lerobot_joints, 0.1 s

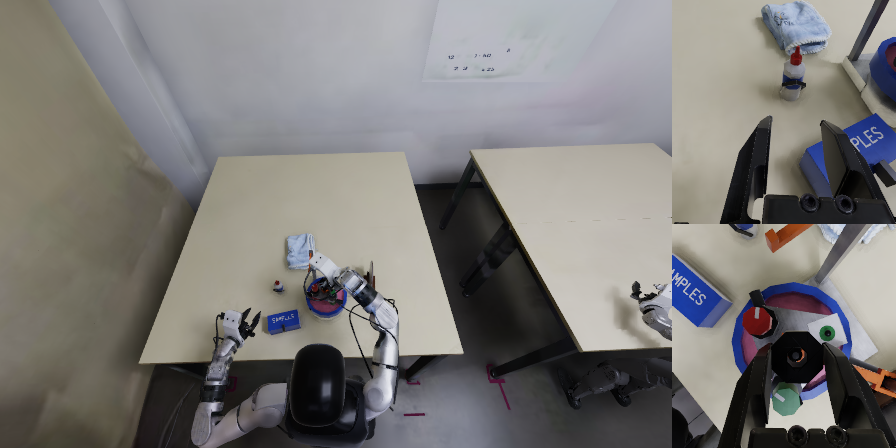R joints -110 -32 62 32 75 77 21, 358 10 195, 33 43 -84, 81 -59 2, 34. L joints 26 62 33 -23 -61 25 -19, 276 264 131, 89 -29 -36, -31 -95 1, 35. Camera -65 -41 1072, 62 1 -79, 0 -100 -2
{"right_j1.pos": -109.7, "right_j2.pos": -32.5, "right_j3.pos": 61.7, "right_j4.pos": 31.7, "right_j5.pos": 75.1, "right_j6.pos": 77.0, "right_j7.pos": 21.1, "right_grip.pos": 42, "left_j1.pos": 26.2, "left_j2.pos": 61.6, "left_j3.pos": 33.5, "left_j4.pos": -23.5, "left_j5.pos": -61.3, "left_j6.pos": 25.0, "left_j7.pos": -18.9, "left_grip.pos": 43}

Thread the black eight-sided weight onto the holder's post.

{"right_j1.pos": -108.4, "right_j2.pos": -33.0, "right_j3.pos": 61.7, "right_j4.pos": 30.4, "right_j5.pos": 77.2, "right_j6.pos": 75.5, "right_j7.pos": 18.5, "right_grip.pos": 0, "left_j1.pos": 26.2, "left_j2.pos": 61.6, "left_j3.pos": 33.5, "left_j4.pos": -23.5, "left_j5.pos": -61.3, "left_j6.pos": 25.0, "left_j7.pos": -18.9, "left_grip.pos": 44}
